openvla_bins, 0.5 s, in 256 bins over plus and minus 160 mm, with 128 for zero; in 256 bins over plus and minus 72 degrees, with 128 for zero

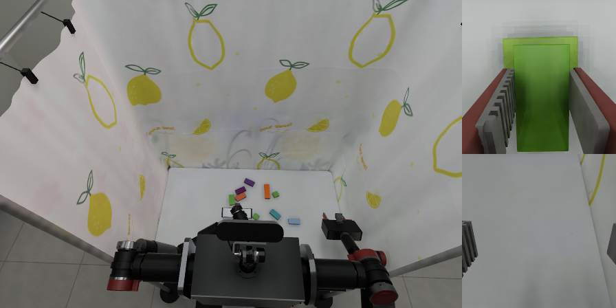R 481 293 1216, 7 -29 96, 100 3 -6, 70. L 33 318 1326, 4 31 95, 100 3 -5, 27. Camera 1337, -2 -56 -83

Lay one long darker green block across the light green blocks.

128 128 128 128 128 128 255 119 127 138 128 128 128 76
